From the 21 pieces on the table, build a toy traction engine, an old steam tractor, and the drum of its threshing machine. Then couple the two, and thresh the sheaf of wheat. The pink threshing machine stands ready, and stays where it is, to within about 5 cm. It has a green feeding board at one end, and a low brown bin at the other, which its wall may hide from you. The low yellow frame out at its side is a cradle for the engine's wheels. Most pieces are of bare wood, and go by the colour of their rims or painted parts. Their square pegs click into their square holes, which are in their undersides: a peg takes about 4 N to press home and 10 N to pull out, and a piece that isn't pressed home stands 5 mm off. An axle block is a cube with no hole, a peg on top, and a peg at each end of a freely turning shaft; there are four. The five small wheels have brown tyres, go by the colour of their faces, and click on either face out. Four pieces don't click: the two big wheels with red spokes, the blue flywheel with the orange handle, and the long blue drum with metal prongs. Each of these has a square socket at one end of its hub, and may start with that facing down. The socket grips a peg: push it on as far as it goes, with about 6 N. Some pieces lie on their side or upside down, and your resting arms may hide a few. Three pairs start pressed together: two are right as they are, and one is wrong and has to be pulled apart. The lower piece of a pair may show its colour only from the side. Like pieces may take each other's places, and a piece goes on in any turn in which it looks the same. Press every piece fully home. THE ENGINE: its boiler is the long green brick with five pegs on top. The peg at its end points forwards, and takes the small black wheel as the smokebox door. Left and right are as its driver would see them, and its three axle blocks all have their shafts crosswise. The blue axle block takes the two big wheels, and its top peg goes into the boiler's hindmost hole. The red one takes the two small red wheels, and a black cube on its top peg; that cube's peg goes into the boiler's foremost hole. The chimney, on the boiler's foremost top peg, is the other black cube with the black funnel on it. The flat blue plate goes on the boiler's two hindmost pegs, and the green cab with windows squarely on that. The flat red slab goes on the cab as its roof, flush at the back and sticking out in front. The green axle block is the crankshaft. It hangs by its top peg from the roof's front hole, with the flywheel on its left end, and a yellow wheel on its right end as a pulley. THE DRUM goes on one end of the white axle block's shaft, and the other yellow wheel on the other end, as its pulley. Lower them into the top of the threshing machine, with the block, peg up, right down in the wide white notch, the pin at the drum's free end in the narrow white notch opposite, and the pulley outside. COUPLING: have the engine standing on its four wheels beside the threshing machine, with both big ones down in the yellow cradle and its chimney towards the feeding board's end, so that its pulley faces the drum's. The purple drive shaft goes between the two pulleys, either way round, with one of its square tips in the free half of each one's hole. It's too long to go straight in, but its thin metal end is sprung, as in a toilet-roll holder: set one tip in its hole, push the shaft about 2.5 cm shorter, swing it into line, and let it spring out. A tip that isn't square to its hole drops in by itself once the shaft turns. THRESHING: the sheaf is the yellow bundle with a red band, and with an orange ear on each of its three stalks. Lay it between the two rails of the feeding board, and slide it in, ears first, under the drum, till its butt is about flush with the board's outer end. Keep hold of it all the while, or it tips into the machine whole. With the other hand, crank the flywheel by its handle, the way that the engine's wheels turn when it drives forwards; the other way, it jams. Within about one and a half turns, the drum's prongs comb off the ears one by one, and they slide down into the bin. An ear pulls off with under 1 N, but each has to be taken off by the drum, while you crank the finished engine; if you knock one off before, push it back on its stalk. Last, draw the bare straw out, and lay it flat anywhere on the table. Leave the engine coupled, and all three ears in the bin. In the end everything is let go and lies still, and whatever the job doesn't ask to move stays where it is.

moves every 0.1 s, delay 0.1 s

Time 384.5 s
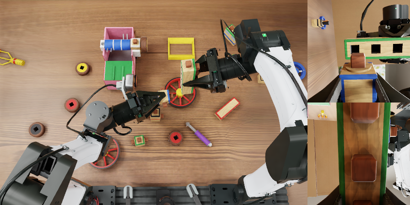C571 R515659322406534492509500400031 L508674315592496540497400496031

L506503499498500499490
L504503500
L502503502
L501503502
L501503502
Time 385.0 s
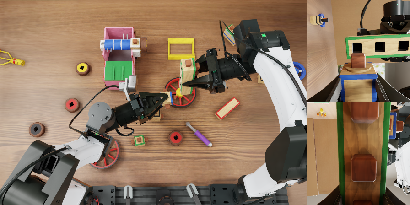C571 R515659322406533491508498400031 L509674314592496538497400496031

L501502502
L501502502
L501502502
L500501501
hold
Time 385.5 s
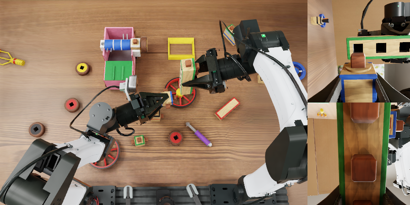C571 R515659322406533491509498400031 L510675315592496539497400498031

hold
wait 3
L500499507
L499499512500501499490
L500498513
L500494514
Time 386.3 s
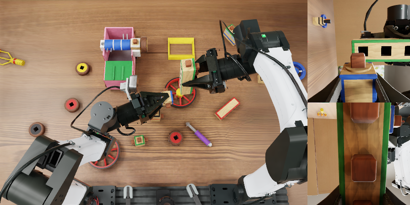C571 R515659322406533492509499400031 L510676316592497540497400499031

L499493513
L499493513502502498490
L499493512502503498490
L500494508
L500494505
